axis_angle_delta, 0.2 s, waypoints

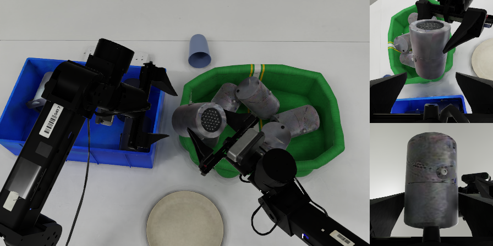R 334 -36 240, 68 72 16, -73 68 1, 76. L 342 38 253, 18 -65 -74, -90 18 -39, 87. Camera -33 -5 862, 50 1 -86, 1 -100 -1

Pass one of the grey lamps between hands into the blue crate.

right position: 0.0 0.0 0.0; rotation: -0.65 -0.65 0.39 0.1; gripper: 3.4
left position: 0.5 -1.5 -1.5; rotation: 0.07 -0.38 0.92 1.0; gripper: 8.8
